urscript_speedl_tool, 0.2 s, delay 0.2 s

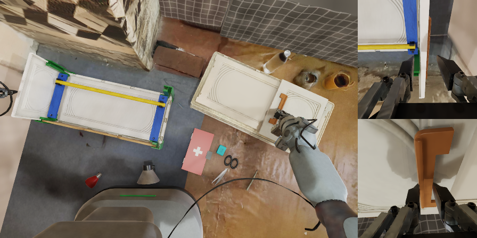R 466 952 124, 21 87 45, -90 0 43, 20. L -720 813 191, 6 97 24, -98 1 21, 35. Camera 1137, -2 100 9, 100 2 0

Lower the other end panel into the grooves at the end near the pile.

speedl(in_tool([-0.024, 0.007, -0.049, -0.01, 0.01, 0.00]), a=5) # right
rq_move(255) # right
speedl(in_tool([0.008, -0.066, -0.002, 0.07, 0.00, -0.06]), a=5) # left
rq_move(68) # left
